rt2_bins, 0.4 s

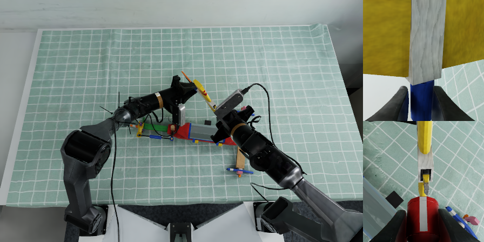R 290 -138 216, 65 18 -74, 56 -77 30, 24. L 427 -53 150, 43 -88 -22, -40 3 -92, 17. Camera 6 0 928, 36 -1 -93, -2 -100 0

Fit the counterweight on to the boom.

0 132 130 124 128 128 128 230 128 128 127 129 128 128 249
